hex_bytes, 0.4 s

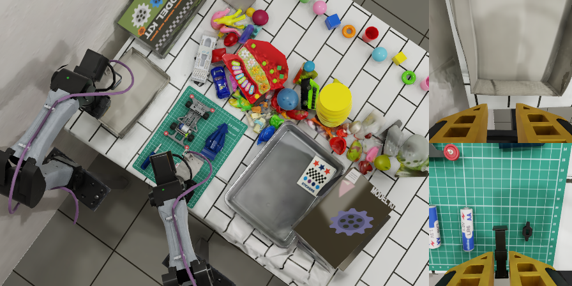R -77 1368 23, 11 98 17, 85 -1 -53, 9. L -309 1308 234, -1 100 0, 82 1 -58, 20. Camera 1422, 1 100 10, 100 -1 0

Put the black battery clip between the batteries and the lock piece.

7DC7F886980080F7F0FFF800800800800800800C90
